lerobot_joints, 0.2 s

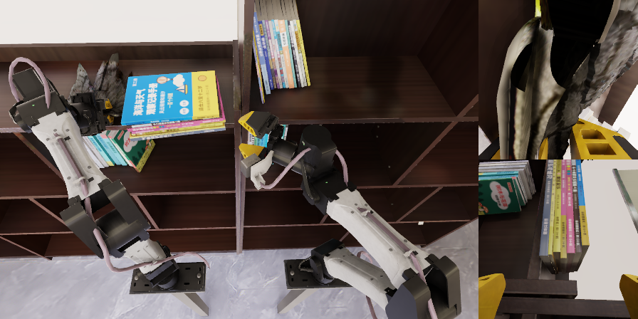R joints 25 52 38 12 -33 -91, 258 -2 29, 53 85 -2, 2 1 100, 94. L joints 36 88 96 -61 38 -64, 360 357 21, 75 -21 -63, 65 4 76, 11. Camera -166 19 549, 56 -1 -83, -3 -100 0
{"right_j1.pos": 24.8, "right_j2.pos": 52.5, "right_j3.pos": 38.3, "right_j4.pos": 12.2, "right_j5.pos": -32.5, "right_j6.pos": -90.6, "right_grip.pos": 100, "left_j1.pos": 36.1, "left_j2.pos": 87.9, "left_j3.pos": 95.7, "left_j4.pos": -60.5, "left_j5.pos": 38.2, "left_j6.pos": -63.7, "left_grip.pos": 11}

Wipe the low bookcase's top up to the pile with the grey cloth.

{"right_j1.pos": 25.7, "right_j2.pos": 53.5, "right_j3.pos": 38.8, "right_j4.pos": 13.4, "right_j5.pos": -31.1, "right_j6.pos": -90.6, "right_grip.pos": 100, "left_j1.pos": 35.9, "left_j2.pos": 88.9, "left_j3.pos": 99.5, "left_j4.pos": -61.9, "left_j5.pos": 38.8, "left_j6.pos": -63.9, "left_grip.pos": 5}
